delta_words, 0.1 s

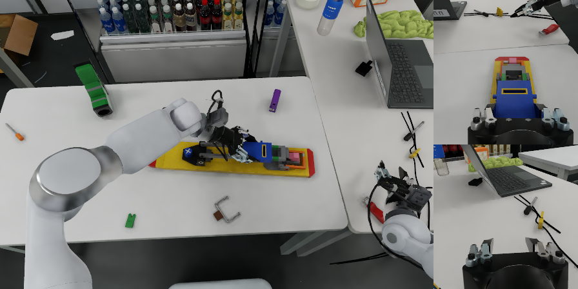R 548 838 368, 34 48 81, 92 2 -39, 56. L 129 829 410, 74 67 -5, -6 0 -100, 60. Camera 896, 0 88 47, 100 0 0

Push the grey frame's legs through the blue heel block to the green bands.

R right 27 down 6 away 7 cw 6 close 1 L right 0 tipaway 0 close 14
